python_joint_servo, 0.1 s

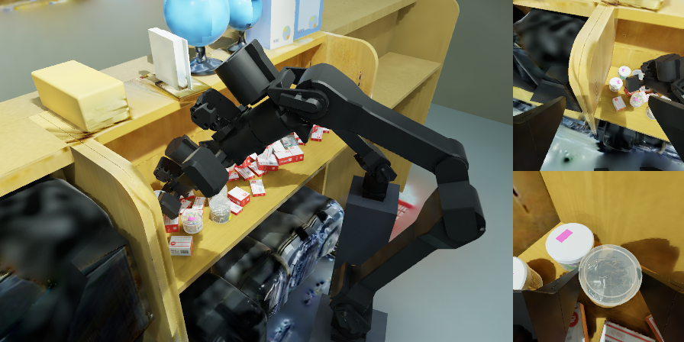R joints 32 135 97 -3 12 11, 543 62 44, 74 21 -64, 27 -96 0, 52. L joints 3 65 86 -61 2 3, 297 241 345, 77 1 -64, 0 -100 -1, 86. Camera 35 667 697, 28 -75 -60, -94 -35 0
right.servo_j([0.551, 2.357, 1.691, -0.044, 0.209, 0.184])
right.gripper.move(0.052)
left.servo_j([0.055, 1.127, 1.497, -1.065, 0.035, 0.047])
left.gripper.move(0.086)

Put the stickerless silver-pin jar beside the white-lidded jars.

right.servo_j([0.551, 2.357, 1.689, -0.042, 0.209, 0.184])
right.gripper.move(0.048)
